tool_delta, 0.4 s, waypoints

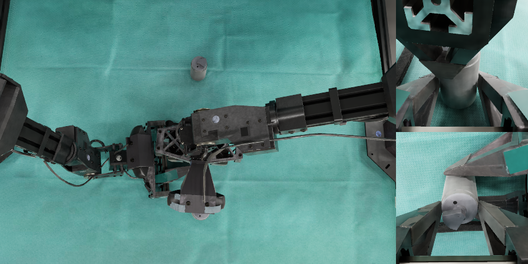R 34 737 123, -1 100 0, -100 -1 7, 34. L 31 771 119, 97 23 10, 10 -1 -99, 33. Camera 794, 5 98 22, 100 -5 0

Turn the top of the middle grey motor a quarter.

R501500501500499432493 L500500500500500500499
